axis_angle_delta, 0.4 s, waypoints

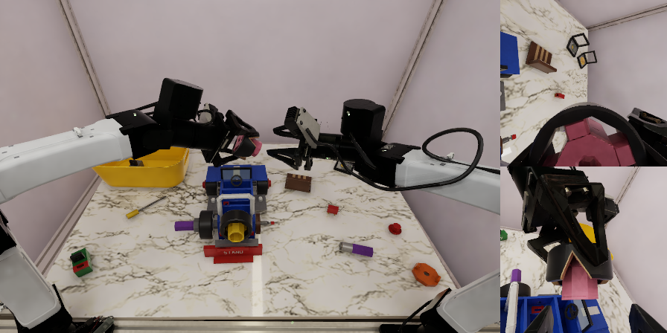R 319 -63 315, 35 93 -14, 88 -27 39, 58. L 337 15 299, 46 -77 -45, 2 -49 87, 78. Camera -161 -1 647, 76 0 -65, 0 -100 1

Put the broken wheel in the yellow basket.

right position: -1.0 -1.7 -2.0; rotation: -0.79 0.61 0.06 3.8; gripper: 5.8
left gripper: 3.8
